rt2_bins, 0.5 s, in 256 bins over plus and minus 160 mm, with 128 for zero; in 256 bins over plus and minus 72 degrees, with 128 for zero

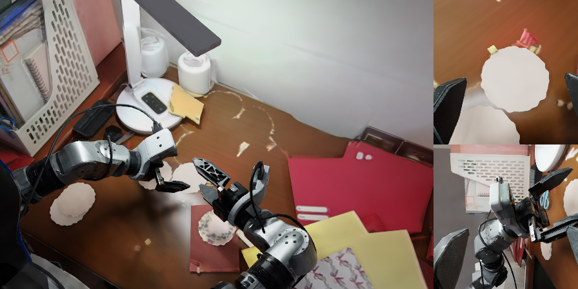R 332 -41 139, 31 95 -7, 1 -8 -100, 82. L 372 38 42, 57 -53 -63, -68 -73 1, 81. Camera 19 -239 759, 51 27 -82, 47 -88 0

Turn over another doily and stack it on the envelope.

0 128 128 128 128 128 128 0 132 124 103 129 129 128 0
